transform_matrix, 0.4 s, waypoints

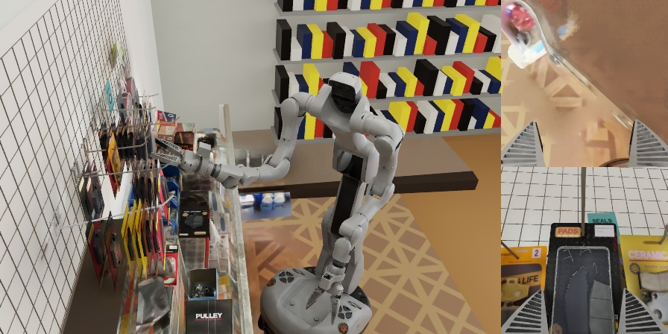R 696 -424 538, 61 -65 46, -73 -68 1, 95. L 437 241 -181, 49 3 -87, 3 -100 -2, 119. Base. Camera 1576 797 1446, -63 -53 -56, -64 77 0
right matrix: -0.305 -0.732 0.610 0.696 0.342 -0.681 -0.647 -0.424 0.889 0.011 0.458 0.538; gripper: 0.095
left matrix: 0.871 0.025 0.490 0.437 0.013 -1.000 0.029 0.241 0.491 -0.019 -0.871 -0.181; gripper: 0.119
base: 0.000 0.000 0.000

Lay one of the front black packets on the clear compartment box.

right matrix: -0.307 -0.732 0.609 0.698 0.339 -0.681 -0.649 -0.425 0.889 0.008 0.457 0.539; gripper: 0.077
